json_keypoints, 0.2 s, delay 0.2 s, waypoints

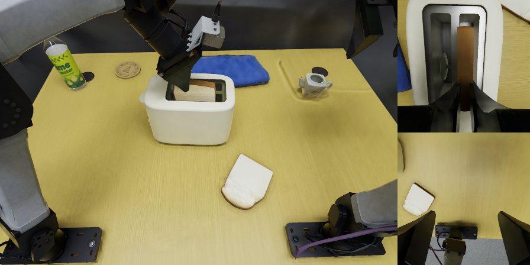R 275 -347 316, 44 3 -90, 4 -100 -2, 87. L 318 12 197, -5 -58 -81, -100 5 2, 10. Camera -81 -9 557, 58 -1 -82, -2 -100 0
{"right": {"points": [221.7, -350.8, 423.3, 273.0, -293.4, 316.8, 277.1, -400.3, 315.0]}, "left": {"points": [324.0, 82.5, 293.9, 303.0, 13.2, 197.0, 333.2, 11.6, 196.4]}}

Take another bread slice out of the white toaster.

{"right": {"points": [221.6, -350.8, 423.4, 272.9, -293.4, 316.9, 277.0, -400.3, 315.1]}, "left": {"points": [322.8, 126.2, 380.0, 301.8, 35.8, 302.8, 328.8, 33.9, 302.4]}}
